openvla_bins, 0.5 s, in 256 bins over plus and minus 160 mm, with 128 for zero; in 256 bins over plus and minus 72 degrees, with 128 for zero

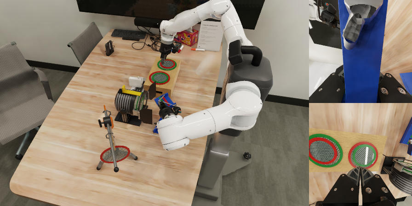R 50 -277 1432, -14 74 66, -20 63 -75, 0. L 31 7 1271, -32 -51 80, 32 74 60, 21. Camera 1042, 0 -70 -71

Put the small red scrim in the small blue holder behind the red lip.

126 101 192 113 162 181 0 128 128 128 128 128 128 0
